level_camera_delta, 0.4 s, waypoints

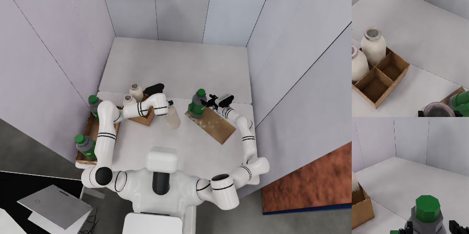R 214 1072 679, -48 47 74, 84 1 54, 62. L -34 1020 600, 4 85 52, 94 -21 27, 52. Camera 1354, 2 89 46, 100 -2 0

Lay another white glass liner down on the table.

R500500500500500500501 L577562378479454484459
